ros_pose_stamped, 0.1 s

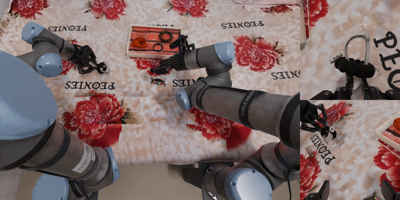R 492 -30 149, 26 74 -62, 75 -56 -35, 80. L 544 274 76, 17 -42 -89, -91 28 -31, 19. Camera 72 5 737, 39 -1 -92, -1 -100 1
right_pose: {position: {x: 0.4924, y: -0.0304, z: 0.1490}, orientation: {x: -0.836, y: -0.335, z: -0.288, w: 0.325}}
right_gripper: {position: 0.0802}
left_pose: {position: {x: 0.5444, y: 0.2741, z: 0.0757}, orientation: {x: 0.557, y: -0.797, z: 0.228, w: 0.051}}
left_gripper: {position: 0.0187}

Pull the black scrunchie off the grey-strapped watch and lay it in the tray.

right_pose: {position: {x: 0.5118, y: 0.0549, z: 0.1621}, orientation: {x: -0.894, y: -0.115, z: -0.231, w: 0.366}}
right_gripper: {position: 0.0801}
left_pose: {position: {x: 0.5503, y: 0.2111, z: 0.0958}, orientation: {x: 0.566, y: -0.735, z: 0.296, w: 0.229}}
left_gripper: {position: 0.0002}
